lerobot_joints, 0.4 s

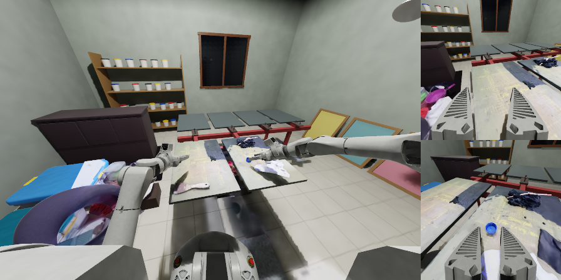R joints 15 -66 -115 -82 79 -11 18, 551 -279 58, 60 44 -67, 58 -81 0, 57. L joints 73 6 -4 -129 -2 64 -9, 498 236 113, 88 -10 -47, -11 -99 0, 119. Base. Camera -119 26 590, 86 0 -50, 0 -100 0
{"right_j1.pos": 15.3, "right_j2.pos": -66.0, "right_j3.pos": -114.9, "right_j4.pos": -81.6, "right_j5.pos": 79.1, "right_j6.pos": -10.7, "right_j7.pos": 18.1, "right_grip.pos": 48, "left_j1.pos": 73.4, "left_j2.pos": 6.3, "left_j3.pos": -3.8, "left_j4.pos": -128.9, "left_j5.pos": -2.5, "left_j6.pos": 63.6, "left_j7.pos": -9.4, "left_grip.pos": 99, "forward.pos": 0.0, "left.pos": 0.0, "turn_left.pos": 0.0}

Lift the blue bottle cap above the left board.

{"right_j1.pos": 13.2, "right_j2.pos": -62.3, "right_j3.pos": -115.0, "right_j4.pos": -77.3, "right_j5.pos": 80.0, "right_j6.pos": -8.7, "right_j7.pos": 18.0, "right_grip.pos": 48, "left_j1.pos": 72.7, "left_j2.pos": -2.5, "left_j3.pos": -8.5, "left_j4.pos": -129.0, "left_j5.pos": -5.1, "left_j6.pos": 65.4, "left_j7.pos": -6.9, "left_grip.pos": 86, "forward.pos": -0.1, "left.pos": -0.1, "turn_left.pos": 0.0}
